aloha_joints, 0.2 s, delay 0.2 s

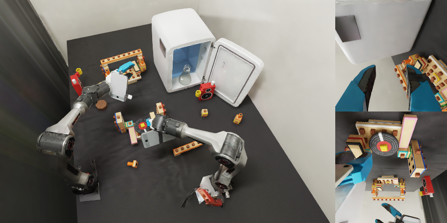R joints 44 94 -76 -24 58 13, 303 -1 113, 47 15 -87, -28 96 1, 30. L joints 62 95 -69 -88 23 -30, 534 115 245, 76 -55 -34, -20 31 -93, 54. Camera -191 -45 1030, 51 -3 -86, -3 -100 1
[1.090, 1.659, -1.197, -1.540, 0.404, -0.519, 0.41, 0.769, 1.632, -1.323, -0.420, 1.014, 0.218, 0.22]

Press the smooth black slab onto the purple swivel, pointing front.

[1.090, 1.659, -1.197, -1.540, 0.404, -0.519, 0.42, 0.774, 1.634, -1.295, -0.441, 0.989, 0.251, 0.00]
